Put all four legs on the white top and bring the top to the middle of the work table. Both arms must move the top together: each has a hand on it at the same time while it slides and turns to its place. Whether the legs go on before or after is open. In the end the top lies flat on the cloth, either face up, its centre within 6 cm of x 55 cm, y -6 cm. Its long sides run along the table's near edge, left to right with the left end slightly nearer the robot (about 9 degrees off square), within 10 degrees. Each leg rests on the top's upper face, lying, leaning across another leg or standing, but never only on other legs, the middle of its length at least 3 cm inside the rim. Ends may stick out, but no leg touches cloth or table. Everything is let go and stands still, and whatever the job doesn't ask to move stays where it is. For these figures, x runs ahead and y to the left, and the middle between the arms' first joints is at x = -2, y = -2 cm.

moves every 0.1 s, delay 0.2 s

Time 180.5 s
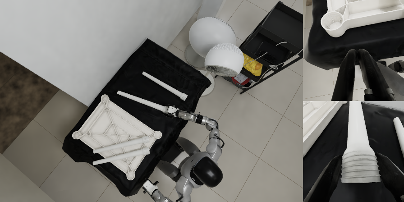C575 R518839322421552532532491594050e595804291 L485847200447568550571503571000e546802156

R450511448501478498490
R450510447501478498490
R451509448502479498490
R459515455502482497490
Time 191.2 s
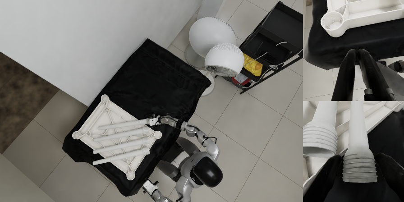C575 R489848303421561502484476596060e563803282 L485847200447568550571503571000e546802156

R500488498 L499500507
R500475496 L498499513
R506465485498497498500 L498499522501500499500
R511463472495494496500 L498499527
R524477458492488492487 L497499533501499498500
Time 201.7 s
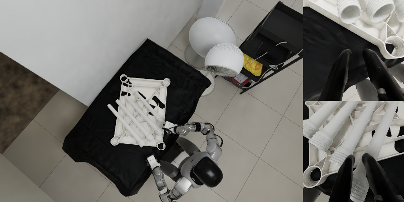C575 R518836297430566526538504592009e591812287 L499843242470570565590499543022e524821177

R503495569498515503500 L546508528495508499500
R498503566497514503494 L538510529494508499500e501518544
R494511563497512503494 L530514524491506499500e497508535
R491514547497508502500 L520514516492503499500
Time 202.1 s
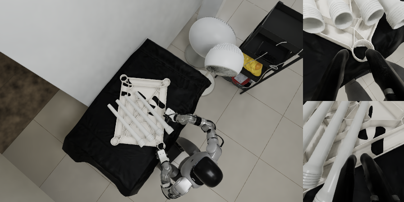C575 R520836320435567535553508584000e589807290 L515842255478568569595499532028e525826187

R493513535498506501500 L517512512494502497500
R495505519500503501500 L508511501494500499500
R497499510 L504509497495500499500e498499499
R496494505 L502509494496500500500e497498495
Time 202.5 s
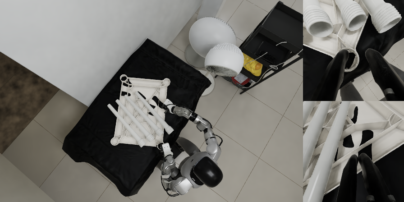C575 R518843332438569536560513579000e583804291 L520843262481571568596499528028e524828196

R495492503502500502500 L501508495497499500500
R495491503 L501506496
R493490502502499502500 L500506495497499500500
R495493501 L500505496
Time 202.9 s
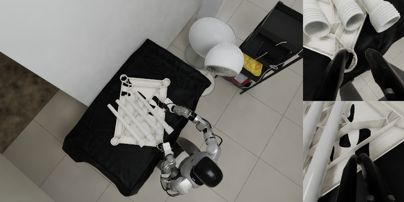C575 R519843333438570537561512579000e582803291 L521844261481572567596499528028e523828196

R498496501 L500504497
R499498501 L500503498
R499498501
hold
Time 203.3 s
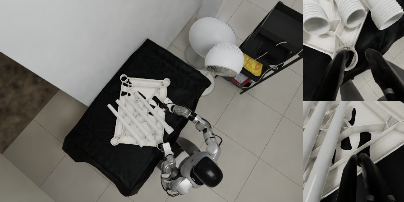C575 R518842333437568537560512579000e581803291 L521845261481573565596500528028e523828196

hold
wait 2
R499512499 L500507500497500499500
R498525497 L501514499494500498500
R499536498 L501520499495500498500
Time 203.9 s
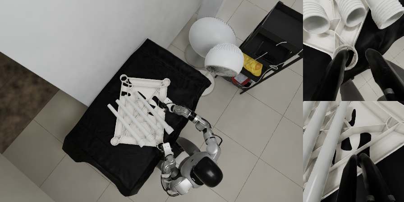C575 R517842333437568537560512579000e580804290 L521846260481574564596500528028e523828196

R500541499 L501521500497500499500e492495492
R501535502 L499518501e491494490
R502529504 L501514502
R504518504 L502507504
